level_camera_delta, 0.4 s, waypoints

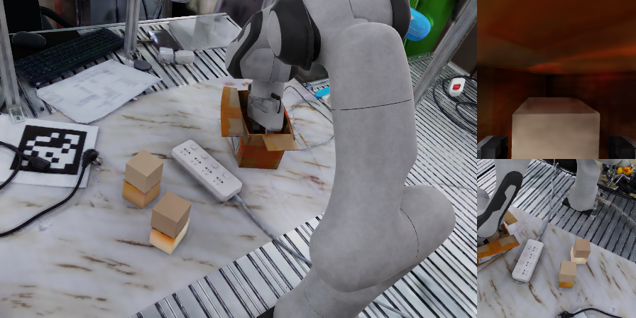R 249 745 859, 9 87 -49, -16 50 85, 77. Camera 815, 17 69 70, 97 -24 0

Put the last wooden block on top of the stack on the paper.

R501502498499500500461
